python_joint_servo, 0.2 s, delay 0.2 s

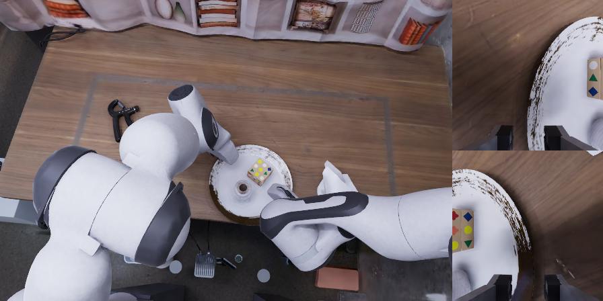R joints -56 40 56 -166 28 205 43, 343 -189 39, 23 33 -92, -53 -75 -40, 27. L joints -31 36 11 -118 -46 136 97, 496 35 37, -24 -33 -91, -52 -75 40, 25. Camera 147 -28 1020, 35 3 -94, 10 -100 0
right.servo_j([-0.982, 0.706, 0.975, -2.894, 0.485, 3.569, 0.743])
right.gripper.move(0.027)
left.servo_j([-0.537, 0.625, 0.200, -2.062, -0.806, 2.380, 1.702])
left.gripper.move(0.025)

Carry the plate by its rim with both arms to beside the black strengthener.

right.servo_j([-0.998, 0.722, 0.974, -2.896, 0.470, 3.578, 0.737])
right.gripper.move(0.026)
left.servo_j([-0.538, 0.628, 0.198, -2.062, -0.810, 2.385, 1.704])
left.gripper.move(0.026)
